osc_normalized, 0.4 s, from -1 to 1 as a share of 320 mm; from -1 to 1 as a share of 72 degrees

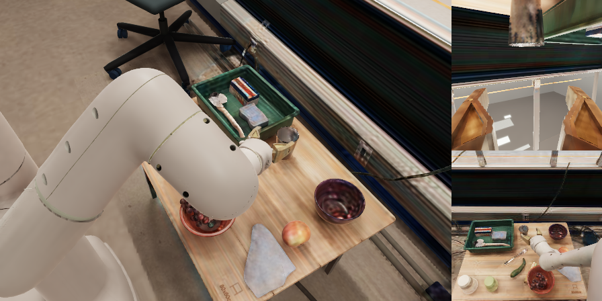R 662 -55 171, 89 38 -25, -39 92 0, 116. Camera 168 -568 917, 35 55 -76, 85 -53 0

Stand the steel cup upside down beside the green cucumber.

[0.148, 0.053, -0.171, 0.009, 0.000, -0.002, -0.46]
